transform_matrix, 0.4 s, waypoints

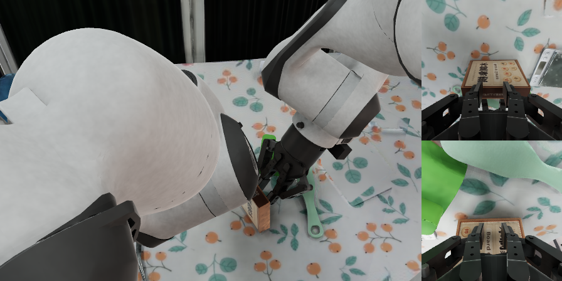R 367 -118 43, -23 51 -83, -92 -39 2, 26. L 341 -62 123, 17 -33 -93, 92 39 3, 30. Camera -120 40 858, 61 -6 -79, -11 -99 0
right matrix: 0.316 -0.920 -0.232 0.367 -0.768 -0.392 0.507 -0.118 -0.557 0.018 -0.830 0.043; gripper: 0.026
left matrix: -0.351 0.921 0.167 0.341 0.862 0.388 -0.326 -0.062 -0.365 0.030 -0.931 0.123; gripper: 0.030

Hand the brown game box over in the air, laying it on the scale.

right matrix: 0.264 -0.917 -0.298 0.372 -0.621 -0.398 0.675 -0.122 -0.738 0.007 -0.675 0.063; gripper: 0.025
left matrix: -0.202 0.969 0.139 0.341 0.918 0.237 -0.319 -0.059 -0.342 0.063 -0.937 0.151; gripper: 0.068
